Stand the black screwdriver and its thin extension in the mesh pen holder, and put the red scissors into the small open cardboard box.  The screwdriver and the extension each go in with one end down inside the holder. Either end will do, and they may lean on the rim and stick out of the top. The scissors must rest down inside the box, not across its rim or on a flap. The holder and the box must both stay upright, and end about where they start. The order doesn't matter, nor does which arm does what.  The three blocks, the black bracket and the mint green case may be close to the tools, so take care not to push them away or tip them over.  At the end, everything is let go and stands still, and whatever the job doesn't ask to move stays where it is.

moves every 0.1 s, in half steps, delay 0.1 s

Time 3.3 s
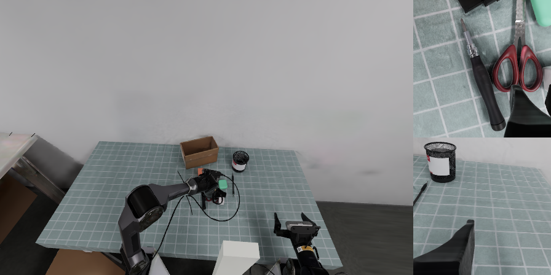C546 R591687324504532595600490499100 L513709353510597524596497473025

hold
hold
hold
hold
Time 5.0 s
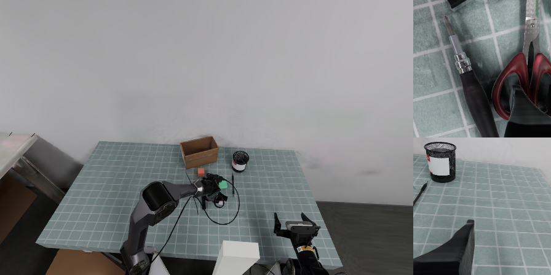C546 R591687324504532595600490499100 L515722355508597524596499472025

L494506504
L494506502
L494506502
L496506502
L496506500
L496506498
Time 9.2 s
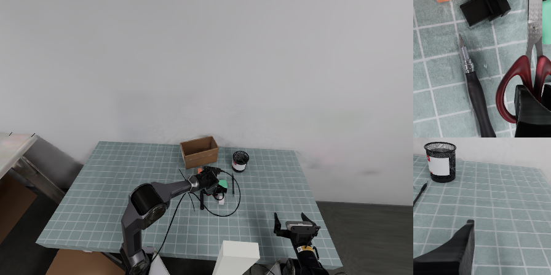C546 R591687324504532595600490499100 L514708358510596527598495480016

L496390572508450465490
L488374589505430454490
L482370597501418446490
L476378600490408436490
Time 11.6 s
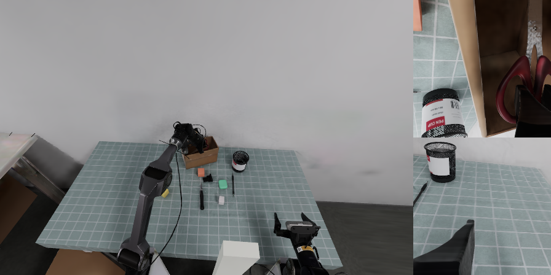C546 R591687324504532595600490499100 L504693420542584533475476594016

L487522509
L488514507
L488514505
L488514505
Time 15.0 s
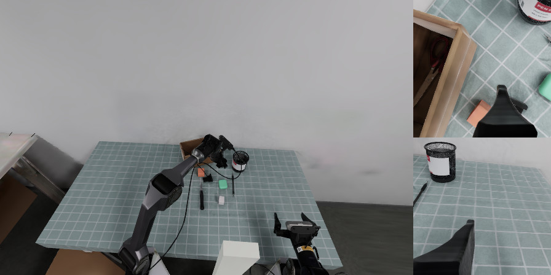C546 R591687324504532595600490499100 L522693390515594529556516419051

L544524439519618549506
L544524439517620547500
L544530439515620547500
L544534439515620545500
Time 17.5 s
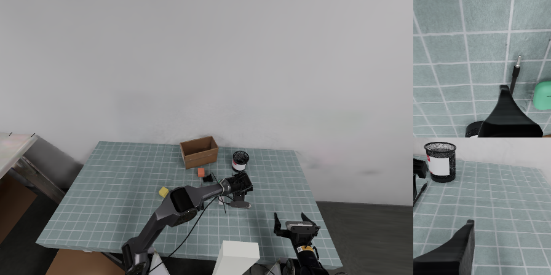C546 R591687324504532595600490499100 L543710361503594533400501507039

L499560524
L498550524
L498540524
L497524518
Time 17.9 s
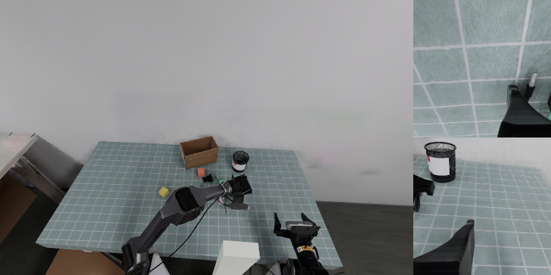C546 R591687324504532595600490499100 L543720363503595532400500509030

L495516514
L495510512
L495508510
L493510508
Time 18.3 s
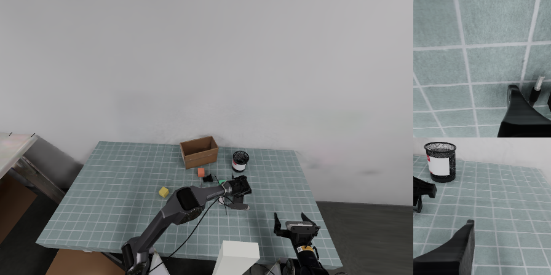C546 R591687324504532595600490499100 L544721364503594533400501509030

L493510508
L493508508
L494508506
L496508504
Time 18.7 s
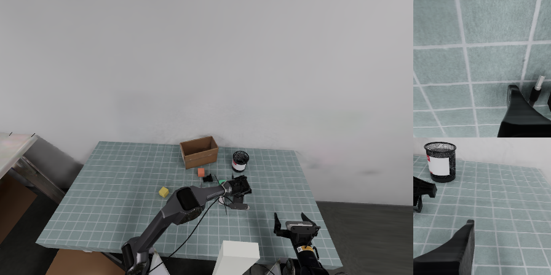C546 R591687324504532595600490499100 L544721364504594533400501508030

L496508504
L496506504
L496508504
L496508504
L496508502
L496506500
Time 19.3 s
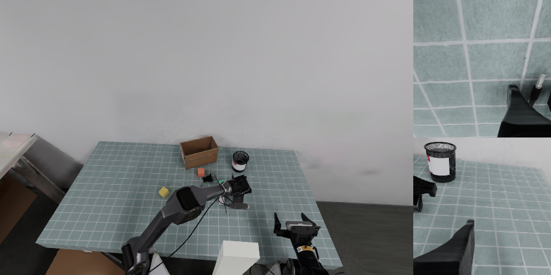C546 R591687324504532595600490499100 L544721364504594534400501508030

L496506500
L496506500
L496506500
L496506500
L498506500
L498506498498500502469
L496506500498500502469
L500506496498500502484
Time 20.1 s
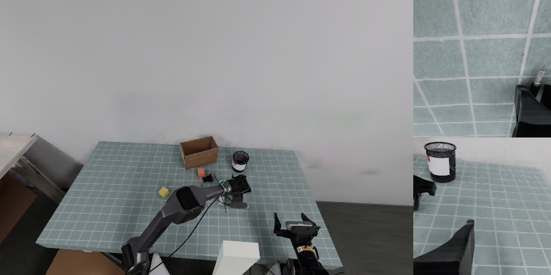C546 R591687324504532595600490499100 L543721365503594534400501507011

L501506492498502502493
L501488490498502502493
L501470486498502502493
L501446490498490496493
L504424494497478488493
L506416500499470480493
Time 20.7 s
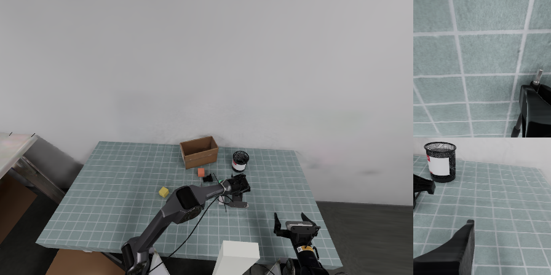C546 R591687324504532595600490499100 L542721365502594533400500504007

L510412507501468476493
L510422507503478480493
L510436501503488486493
L508448498501494490493
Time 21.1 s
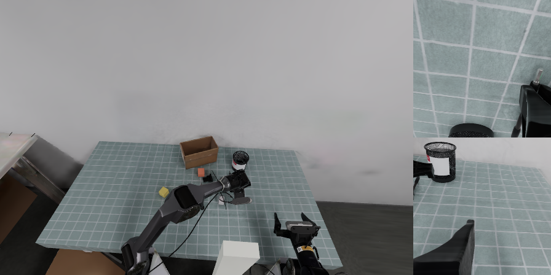C546 R591687324504532595600490499100 L542716367504595532401507490007

L508450496501498492493
L508450496501498492493
L508450498504500494493
L508458498504500494493
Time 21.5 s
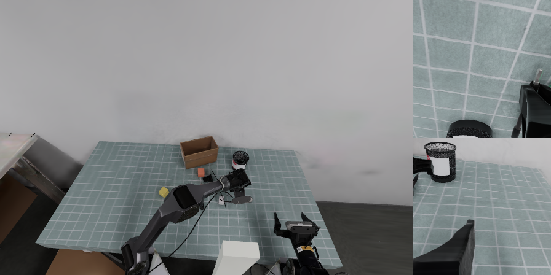C546 R591687324504532595600490499100 L543713367505595532401509488007

L508474498
L506490496
L504498496
L502500496
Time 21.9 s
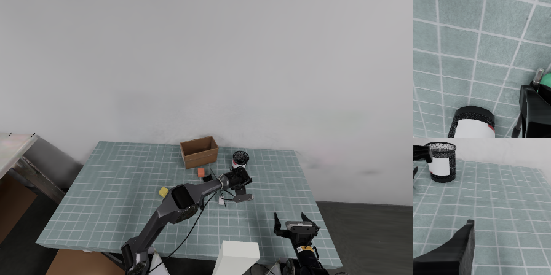C546 R591687324504532595600490499100 L543709367507594534401511488007

hold
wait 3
L502490508500486492493
L505478518499474484493
L512450537496444462493
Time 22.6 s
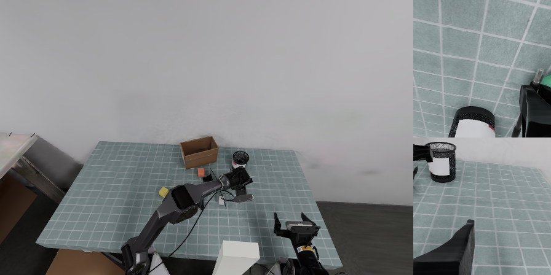C546 R591687324504532595600490499100 L544708367507594534402513485007

L514428557493420446493
L516410571490402433493
L515402579487396427493
L515400577483396423493
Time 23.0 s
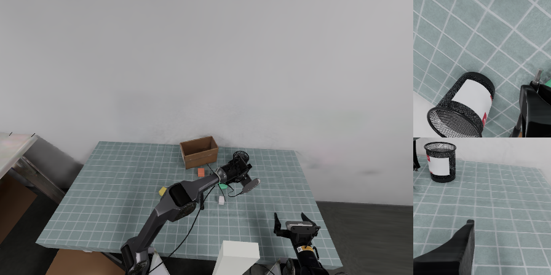C546 R591687324504532595600490499100 L547697375519591536424537447007

L515400575479398421493
L517400575475402415493
L517402577473404414493
L515412579468410410493
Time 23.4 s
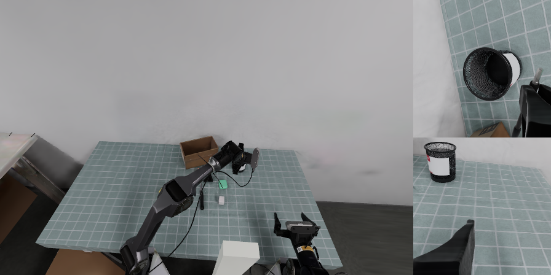C546 R591687324504532595600490499100 L549680386535583543486550414007

L517416581468412406493
L519430583466420406493
L521438585464424404493
L523474577469442420493
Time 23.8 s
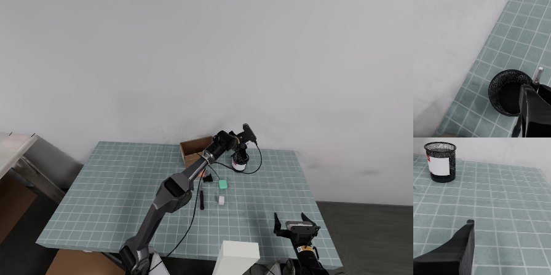C546 R591687324504532595600490499100 L552666398550570551549525416007

L520504569476456437493
L521548555488474463493
L519582545495486480493
L518606539500494492493
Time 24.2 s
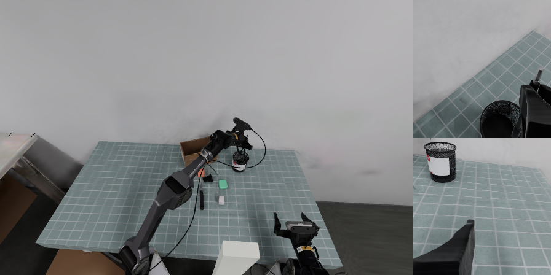C546 R591687324504532595600490499100 L555667406558560555571497429007

L518616539
L514604535
L510590533
L506566528
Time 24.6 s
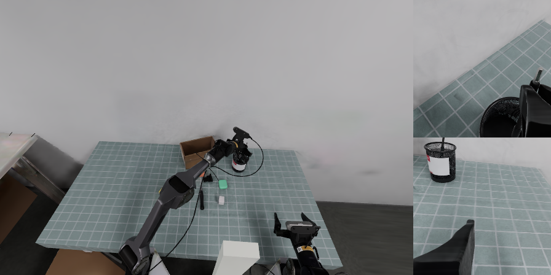C546 R591687324504532595600490499100 L558684409558560555571494430007

L504548526
L499528520
L497516518
L497508516
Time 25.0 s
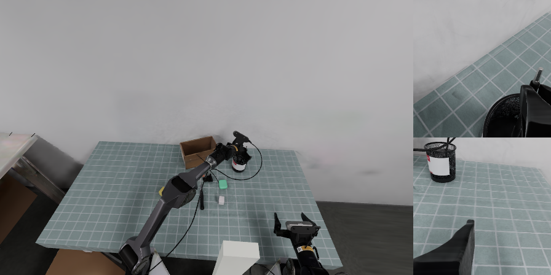C546 R591687324504532595600490499100 L559691411558560555571494430007

L495508514
L495508514
L495506514
L497508512502498498518
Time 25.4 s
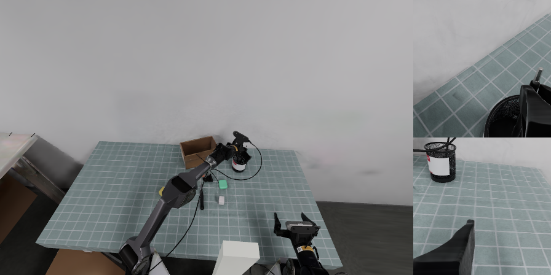C546 R591687324504532595600490499100 L559691412559559556571494430007

L498508506500498500518
L500506502500500500513
hold
hold
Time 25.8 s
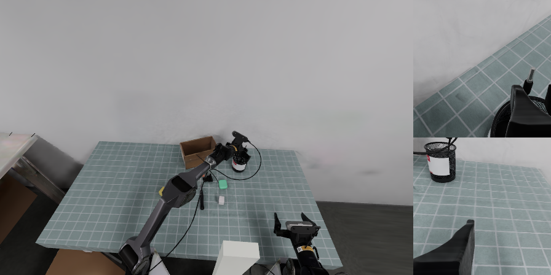C546 R591687324504532595600490499100 L559692413559558556572495431024

hold
hold
L489482491
L481464481
L461458458505510516500
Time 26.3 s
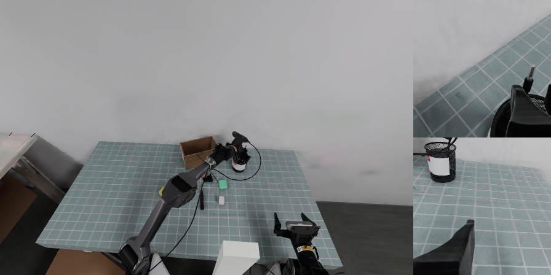C546 R591687324504532595600490499100 L559693412558559556572495431024

L448452443514522531500
L431476418524546557500
L418504399529564580500
L411532385530578592500
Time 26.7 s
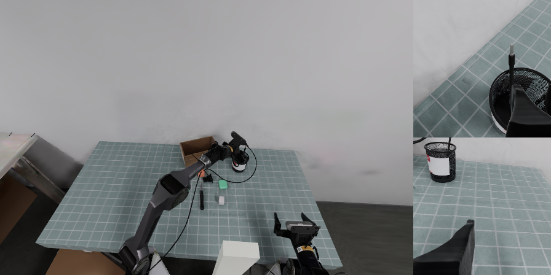C546 R591687324504532595600490499100 L550687402555566552560512421024

L410544379530586594500
L412548377528594592500
L410548377526598589500
L408546379519602585514
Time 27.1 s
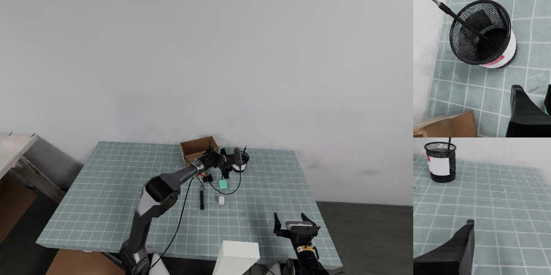C546 R591687324504532595600490499100 L535694384540583540503543410024

L406546382517604581514
L407544384511608577521
L405544384509610576515
L405542386502610572521
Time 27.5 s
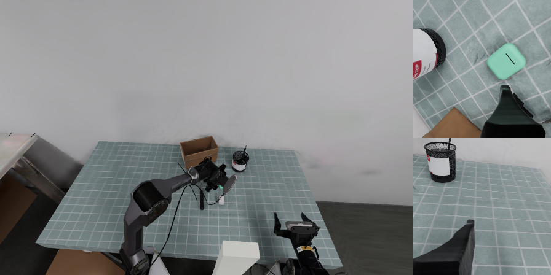C546 R591687324504532595600490499100 L521701365522593529436536432047

L405542390498610568514
L420532411495590554507
L434522430495570544500
L457510459498540526500
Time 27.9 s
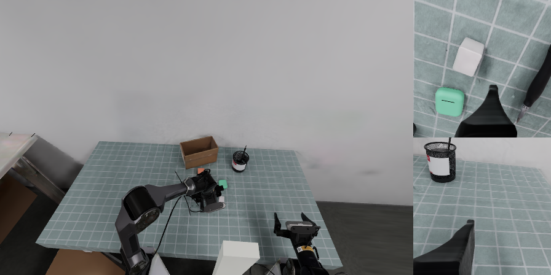C546 R591687324504532595600490499100 L509708349506598521403510480065

L475502480499520516500
L483498491501508510500
L486496493500504508500
L486496493498504506500
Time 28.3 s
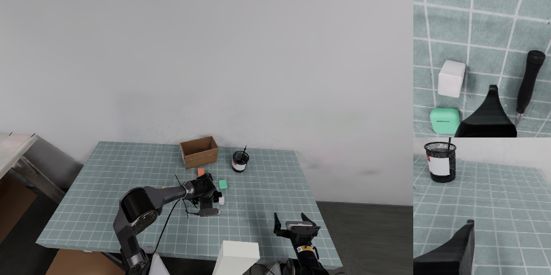C546 R591687324504532595600490499100 L506709346502598520400504491065

L487498491498504506500
L490498493498502506500
L492500495
L496500498
